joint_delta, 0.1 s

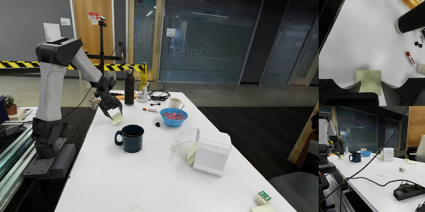R joints 61 107 59 -15 2 -56, 231 324 40, 26 39 -89, 85 35 40, 61. Camera 294 -530 484, 20 90 -40, 98 -18 9

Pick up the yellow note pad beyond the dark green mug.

R546474357655588504499
